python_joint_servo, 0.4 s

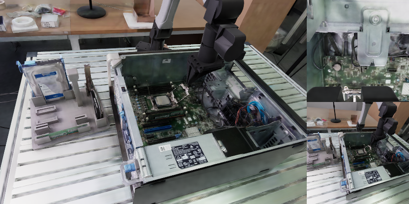R joints 38 106 85 -70 -6 -87, 278 188 113, -8 8 -99, 82 57 -2, 4. Camera 799 167 512, -68 -12 -72, -29 95 12
arm.servo_j([0.668, 1.844, 1.484, -1.226, -0.110, -1.514])
arm.gripper.move(0.004)

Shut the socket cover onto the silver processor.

arm.servo_j([0.658, 1.844, 1.384, -1.106, -0.140, -1.496])
arm.gripper.move(0.000)
